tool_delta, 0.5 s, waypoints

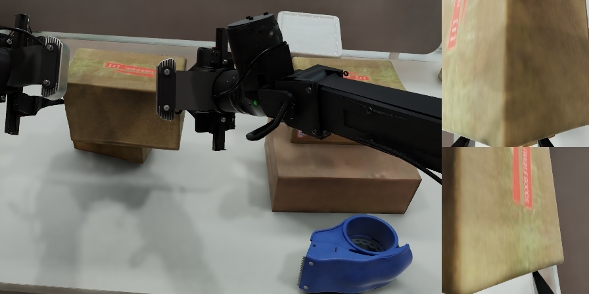R -33 414 562, -58 47 67, 3 -81 59, 45. L -228 418 569, 61 61 51, -5 67 -74, 45. Camera 623, 2 69 73, 100 -3 0

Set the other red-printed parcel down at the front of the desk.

R507450443499500498499 L565551502502505502499
